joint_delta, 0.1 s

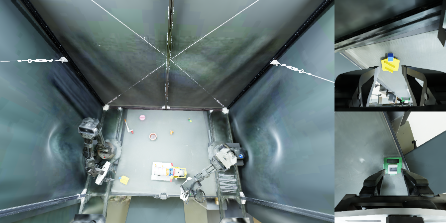R joints 36 22 12 14 63 -123, -267 -176 47, -11 -24 -96, -89 45 0, 47. L joints -100 -22 67 42 47 70, -188 385 67, -17 -47 -87, 94 -35 0, 38. Camera -196 16 1252, 43 -2 -90, 1 -100 3

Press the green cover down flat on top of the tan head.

R502506506502489498501 L500500500500500500501
